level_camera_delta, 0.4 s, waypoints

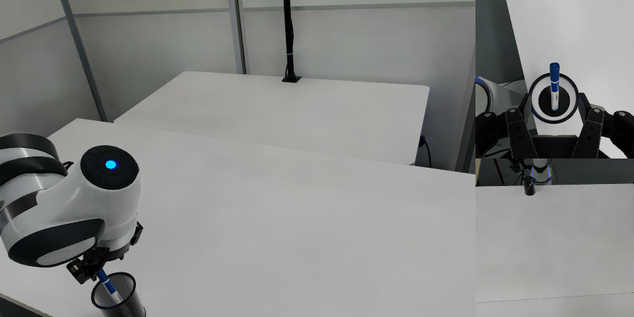R -324 553 524, -39 86 34, 66 0 75, 59. Camera 735, -7 55 83, 99 13 0

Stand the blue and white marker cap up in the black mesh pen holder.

done
